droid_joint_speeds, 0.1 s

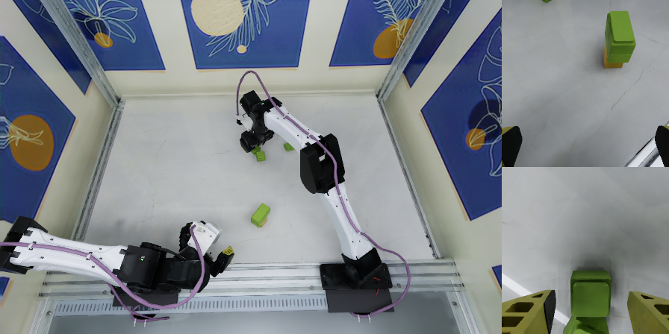R joints 31 145 132 -62 -1 -6, 471 -20 36, 20 15 -97, 60 -80 0, 51. L joints -98 44 25 -37 -44 -45, 91 98 118, 63 -50 -60, -62 -78 -1, 92. Camera -112 -6 851, 51 0 -86, -2 -100 -1

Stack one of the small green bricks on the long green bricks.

[0.00, 0.02, 0.04, -0.02, 0.00, 0.00, 0.45, 0.01, 0.00, 0.00, 0.00, 0.00, 0.00, 0.00]
